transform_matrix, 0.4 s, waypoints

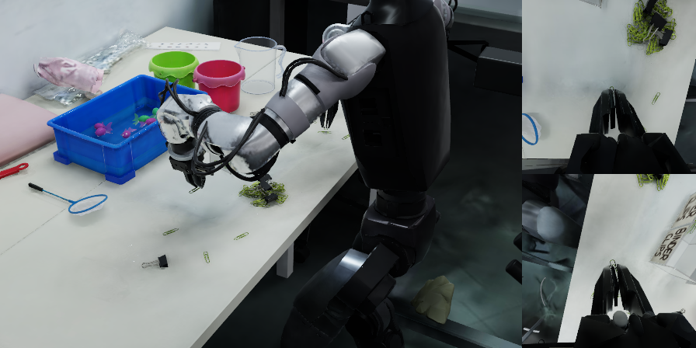R 169 -163 69, -7 36 -93, 95 31 4, 7. L 267 160 65, 2 -33 -94, -100 -3 -1, 7. Camera -390 1056 759, 43 -74 -52, -86 -51 0
right matrix: -0.301 0.951 -0.075 0.169 0.880 0.307 0.362 -0.163 0.367 0.043 -0.929 0.069; gripper: 0.007
left matrix: 0.021 -1.000 0.021 0.267 -0.942 -0.026 -0.334 0.160 0.334 -0.013 -0.942 0.065; gripper: 0.007

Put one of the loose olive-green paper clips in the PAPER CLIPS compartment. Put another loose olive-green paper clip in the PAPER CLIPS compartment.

right matrix: 0.104 0.987 0.126 0.246 0.715 -0.162 0.680 -0.100 0.692 0.020 -0.722 0.102; gripper: 0.000
left matrix: 0.106 -0.992 0.071 0.290 -0.824 -0.128 -0.552 0.061 0.557 0.000 -0.831 0.097; gripper: 0.000
